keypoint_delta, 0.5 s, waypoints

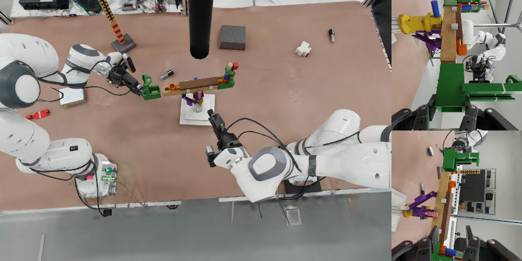R 58 778 295, -41 25 88, -15 -97 20, 44. L -225 862 432, 83 5 -55, 5 -100 -1, 43. Camera 1164, 0 96 29, 100 0 0

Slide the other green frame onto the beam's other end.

R500500500500504499499495501 L504505498497544501501464500
